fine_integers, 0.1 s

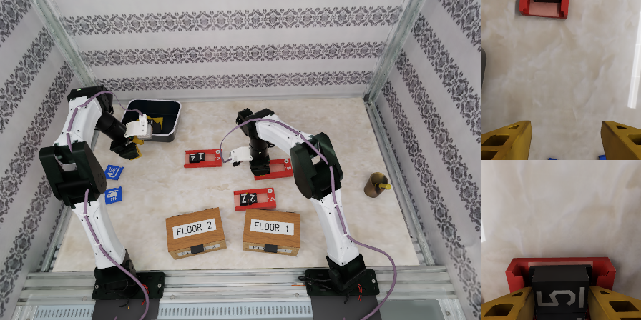R 382 -85 28, -1 -1 -100, 100 10 -1, 33. L 400 310 134, 3 -38 -93, -100 -10 1, 46. Camera -167 -41 893, 56 2 -83, -1 -100 -3
38172,-8529,2825,-21075,-23238,171,3343,40028,30994,13390,21126,-19083,3998,4566

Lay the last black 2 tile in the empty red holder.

38264,-10103,2870,-21242,-23173,115,2650,40022,30993,13390,21125,-19081,3995,4589
